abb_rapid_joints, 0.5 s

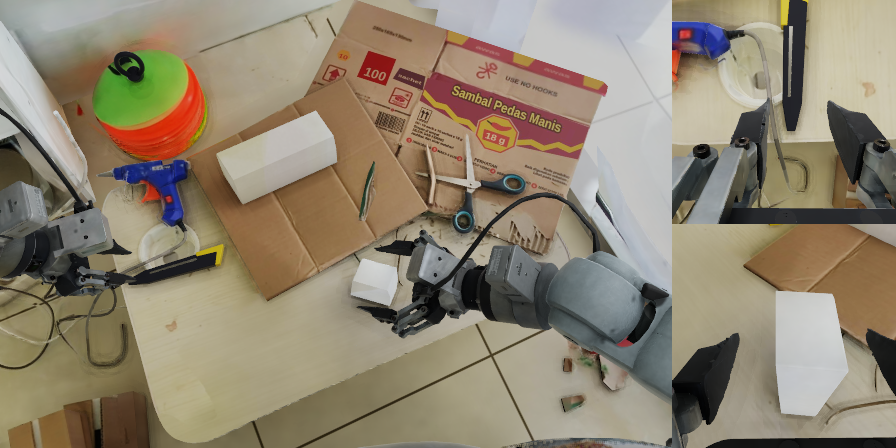R joints -51 38 -15 108 27 -18 -23, 382 -31 52, 34 74 -58, 91 -42 0, 80. L joints 126 35 -52 -91 -59 -2 35, 433 278 73, 8 -45 -89, -98 -18 0, 36. Camera 131 47 982, 34 -4 -94, -13 -99 0
T_ROB_R: MoveAbsJ [-50.6,38.2,-15.1,108.3,27.4,-18.2,-22.7], vmax, fine, tool0;
T_ROB_R: g_MoveTo 79.7;
T_ROB_L: MoveAbsJ [125.6,35.2,-52.0,-91.2,-59.2,-2.3,34.7], vmax, fine, tool0;
T_ROB_L: g_MoveTo 36.4;

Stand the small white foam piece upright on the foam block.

T_ROB_R: g_MoveTo 29.3;
T_ROB_L: MoveAbsJ [125.5,35.2,-51.9,-91.2,-59.2,-2.3,34.7], vmax, fine, tool0;
T_ROB_L: g_MoveTo 37.9;
